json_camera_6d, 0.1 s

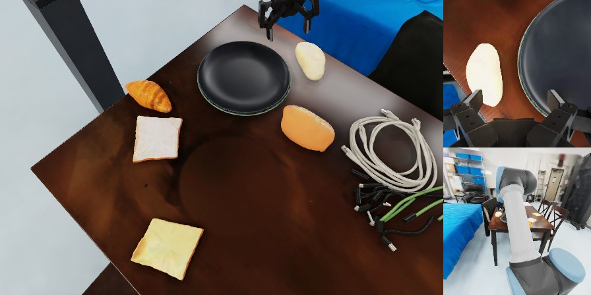R 174 -298 762, 18 60 78, -98 19 8, 85. Camera 652, 0 -45 -89
{"arm": {"position": [0.174, -0.298, 0.762], "rotation": [0.100, 0.780, -0.618, -0.978, 0.192, 0.084], "gripper": 0.085}}

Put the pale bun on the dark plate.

{"arm": {"position": [0.232, -0.299, 0.762], "rotation": [0.226, 0.744, -0.629, -0.965, 0.261, -0.038], "gripper": 0.085}}
